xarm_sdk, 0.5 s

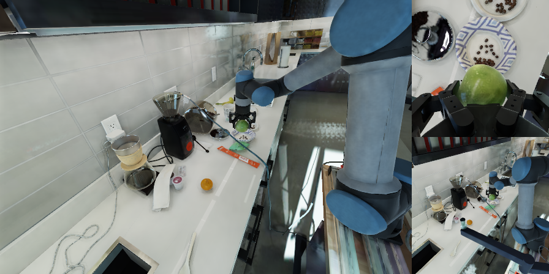R 525 -253 128, 6 -17 -98, -94 -34 0, 69. Camera 288 525 591, 44 -72 -54, -88 -47 -8
arm.set_servo_cartesian([524.7, -252.9, 127.7, 179.8, -10.1, -70.2])
arm.set_gripper_position(690)

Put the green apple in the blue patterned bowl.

arm.set_servo_cartesian([536.3, -322.3, 38.2, 179.8, -9.9, -70.2])
arm.set_gripper_position(289)
